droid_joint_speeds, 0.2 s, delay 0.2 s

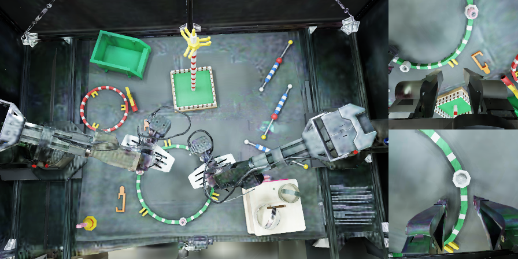R joints 17 23 10 -21 51 96, -81 -34 34, 23 13 -96, 43 -90 -3, 37. L joints -15 -2 24 17 63 -82, -34 128 125, 22 -15 -96, 49 87 -2, 30. Camera -165 19 1052, 21 -1 -98, -4 -100 0

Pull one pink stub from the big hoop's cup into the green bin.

[-0.02, 0.04, 0.01, -0.01, -0.03, -0.03, 0.41, 0.00, 0.00, 0.00, 0.00, 0.00, 0.00, 0.50]
